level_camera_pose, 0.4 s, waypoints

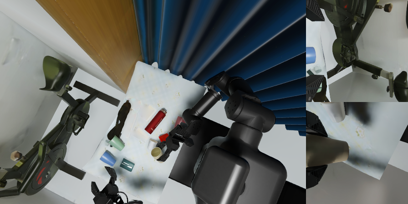R 32 1159 -207, -57 57 -59, 9 -68 -73, 64. L -322 1086 -292, -61 58 54, 65 -2 76, 108. Camera 1315, 0 99 12, 100 0 0
R508790198443557441509432427064 L420772177439558554565498576108

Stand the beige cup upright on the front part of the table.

R512794183444554437555467423023
